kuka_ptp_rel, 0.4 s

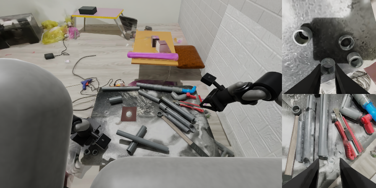R joints 7 71 2 -140 42 57 -25, 452 -206 131, 36 41 -84, 73 -69 -2, 30. L joints -34 83 -71 -121 -33 9 -49, 324 284 33, 0 0 -100, -88 48 0, 20. Torso joints 160. Base. Camera 63 58 611, 68 2 -73, 1 -100 -2

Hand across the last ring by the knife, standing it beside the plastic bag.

R: PTP_REL {A1 -0.16, A2 0.01, A3 -0.01, A4 0.09, A5 0.00, A6 -0.03, A7 0.03}
L: PTP_REL {A1 1.29, A2 -1.58, A3 0.00, A4 1.80, A5 -0.78, A6 0.15, A7 0.67}
L: GRIP(14.3)
